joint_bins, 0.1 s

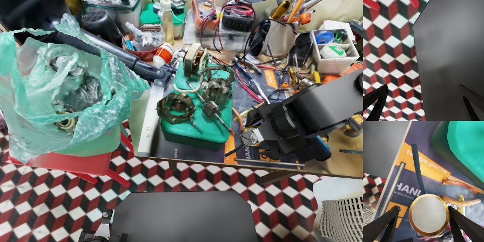R joints -69 57 94 -127 -48 35 63, 380 -179 45, 12 17 -98, 92 35 17, 71. L joints -42 -9 1 92 -1 -1 -42, 143 276 -289, 15 11 -98, -11 -99 -12, 99. Torso joints 180. Base. Camera 217 23 424, 49 -2 -87, -2 -100 2

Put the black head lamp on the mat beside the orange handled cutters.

119 130 126 125 114 130 133 186 128 128 128 128 128 128 128 253 128 128 128 128
